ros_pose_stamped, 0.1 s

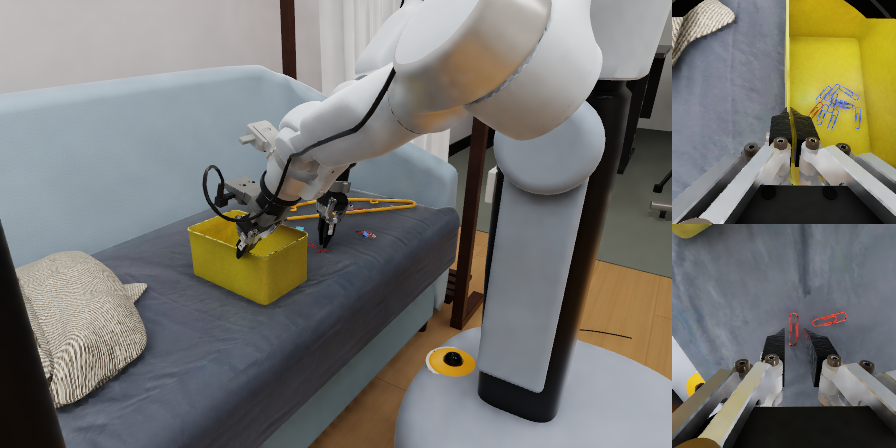R 424 71 23, 10 19 -98, 88 -48 0, 17. L 430 307 88, 59 -1 -81, -2 -100 0, 3. Camera -156 846 484, 53 -75 -40, -82 -58 0
right_pose: {position: {x: 0.4240, y: 0.0710, z: 0.0232}, orientation: {x: -0.856, y: -0.506, z: -0.092, w: 0.057}}
right_gripper: {position: 0.0168}
left_pose: {position: {x: 0.4305, y: 0.3073, z: 0.0881}, orientation: {x: 0.951, y: -0.011, z: 0.310, w: 0.003}}
left_gripper: {position: 0.0025}

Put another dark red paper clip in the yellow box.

right_pose: {position: {x: 0.4245, y: 0.0708, z: 0.0140}, orientation: {x: -0.856, y: -0.506, z: -0.092, w: 0.055}}
right_gripper: {position: 0.0177}
left_pose: {position: {x: 0.4307, y: 0.3076, z: 0.0884}, orientation: {x: 0.951, y: -0.011, z: 0.310, w: 0.003}}
left_gripper: {position: 0.0000}
